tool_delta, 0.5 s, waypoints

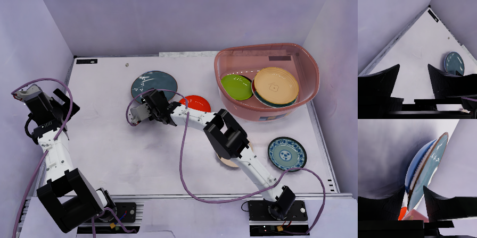R -114 931 655, -34 63 70, -29 -78 56, 51. L -449 778 497, -34 55 76, 75 -32 57, 82. Camera 961, -3 86 51, 100 3 0

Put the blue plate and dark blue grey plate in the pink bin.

R491511490497495503449 L500500500500500500501
